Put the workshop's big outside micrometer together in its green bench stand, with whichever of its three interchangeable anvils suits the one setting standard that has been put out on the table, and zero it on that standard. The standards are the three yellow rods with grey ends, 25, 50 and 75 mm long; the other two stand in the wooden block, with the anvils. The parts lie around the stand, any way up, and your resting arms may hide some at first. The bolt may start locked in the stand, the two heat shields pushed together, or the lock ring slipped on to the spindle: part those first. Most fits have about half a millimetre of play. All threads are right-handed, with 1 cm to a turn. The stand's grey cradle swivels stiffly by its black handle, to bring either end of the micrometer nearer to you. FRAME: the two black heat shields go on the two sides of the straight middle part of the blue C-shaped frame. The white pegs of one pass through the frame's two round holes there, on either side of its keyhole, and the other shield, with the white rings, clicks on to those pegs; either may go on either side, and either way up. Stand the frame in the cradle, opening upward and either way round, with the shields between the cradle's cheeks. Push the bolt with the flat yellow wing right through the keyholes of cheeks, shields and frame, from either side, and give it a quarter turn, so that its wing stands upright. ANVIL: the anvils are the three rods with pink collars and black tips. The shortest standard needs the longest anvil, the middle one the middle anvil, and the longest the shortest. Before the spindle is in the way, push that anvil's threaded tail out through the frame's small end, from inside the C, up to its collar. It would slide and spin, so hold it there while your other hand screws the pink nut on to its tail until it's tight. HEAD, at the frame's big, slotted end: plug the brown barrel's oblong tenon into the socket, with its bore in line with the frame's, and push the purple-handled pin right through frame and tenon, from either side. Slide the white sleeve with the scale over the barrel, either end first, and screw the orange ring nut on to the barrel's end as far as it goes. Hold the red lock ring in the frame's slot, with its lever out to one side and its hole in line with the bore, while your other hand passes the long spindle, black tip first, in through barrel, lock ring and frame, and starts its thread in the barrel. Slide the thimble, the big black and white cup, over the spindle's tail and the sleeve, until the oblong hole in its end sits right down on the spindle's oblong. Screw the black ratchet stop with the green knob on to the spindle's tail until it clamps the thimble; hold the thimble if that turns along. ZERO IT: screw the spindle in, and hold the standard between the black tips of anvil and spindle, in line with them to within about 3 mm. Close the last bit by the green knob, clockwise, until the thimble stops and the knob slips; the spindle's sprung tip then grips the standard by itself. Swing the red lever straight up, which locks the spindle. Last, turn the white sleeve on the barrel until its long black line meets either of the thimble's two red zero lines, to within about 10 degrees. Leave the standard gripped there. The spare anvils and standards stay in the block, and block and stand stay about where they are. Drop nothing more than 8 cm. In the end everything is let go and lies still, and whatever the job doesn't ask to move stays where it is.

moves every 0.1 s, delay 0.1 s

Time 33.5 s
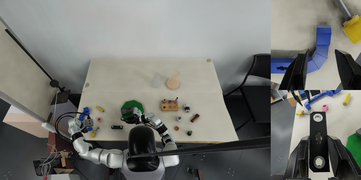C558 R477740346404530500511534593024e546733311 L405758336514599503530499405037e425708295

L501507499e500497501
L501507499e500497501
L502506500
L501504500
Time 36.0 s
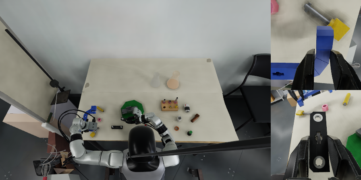C558 R477740346404530500511534593024e546733311 L411751333502600503495504400019e423697287

L513489504507522504490
L512490503507523504490
L511492503507523504490
L510494501506523505490
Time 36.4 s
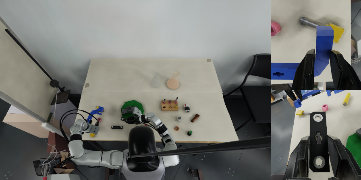C558 R477740346404530500511534593024e546733311 L415749333499600508468508405019e423691285

L511495501505522504490
L510498498503522504490
L510501497502522504490
L509501496501522504490
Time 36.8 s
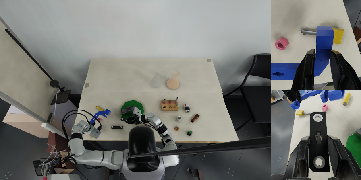C558 R477740346404530500511534593024e546733311 L419748332498599513444510418019e425685285

L509501497501523504490
L509500498501523504490
L509501498501523504490
L512500500500522504490
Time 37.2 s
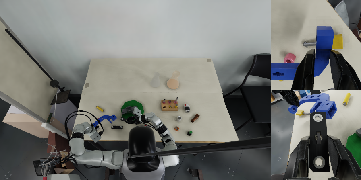C558 R477740346404530500511534593024e546733311 L423750330498599513423507436019e425684285

L513500501500522504490
L514498503499522503490
L514497503499523504490
L516496504497522503490e496526510
